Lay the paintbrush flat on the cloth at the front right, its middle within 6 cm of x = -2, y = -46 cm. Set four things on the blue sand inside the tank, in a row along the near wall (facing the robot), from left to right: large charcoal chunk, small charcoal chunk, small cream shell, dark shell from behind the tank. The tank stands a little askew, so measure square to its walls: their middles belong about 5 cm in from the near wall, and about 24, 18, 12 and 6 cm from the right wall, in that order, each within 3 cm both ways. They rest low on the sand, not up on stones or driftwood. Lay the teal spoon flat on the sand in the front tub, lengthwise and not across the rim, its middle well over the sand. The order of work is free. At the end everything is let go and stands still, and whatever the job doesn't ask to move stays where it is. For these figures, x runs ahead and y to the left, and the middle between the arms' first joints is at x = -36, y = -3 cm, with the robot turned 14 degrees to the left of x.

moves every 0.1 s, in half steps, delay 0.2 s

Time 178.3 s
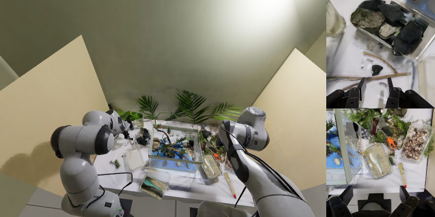C547 R601693339500600500599500486088e569617224 L432764402524597506540496408043e426621312

L506508510
L508506509
L507506508
L507504508
L507504508
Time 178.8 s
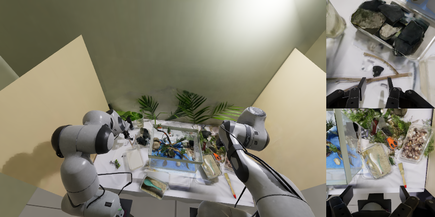C547 R601693339500600500599500486088e569617224 L433765403524597506539496408043e425622313

L507504508
L507504508
L507504508
L504506507
L504504505
L501504502
L503500500
hold
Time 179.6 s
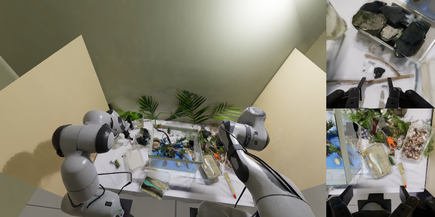C547 R601693339500600500599500486088e569617224 L433766404525596507538496408043e425622314

L503498497
L503498497
L503500497
L506504498
L509510498497500500500
L509512498
L509514498
L508516501496498501500
L507514502
